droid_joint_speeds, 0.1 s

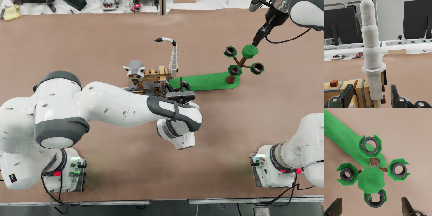R joints 79 -31 -53 -121 -25 101 -9, 456 -400 368, 0 -1 -100, 71 -70 1, 86. L joints -66 36 -17 -108 96 90 -138, 369 -42 190, 98 7 -18, 6 -100 -7, 57. Camera -94 18 1032, 35 1 -94, -1 -100 -1

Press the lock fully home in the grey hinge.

[0.00, -0.01, 0.00, 0.00, 0.01, 0.00, 0.02, 0.00, 0.00, 0.00, 0.00, 0.00, 0.00, 0.00, 0.00, 0.35]
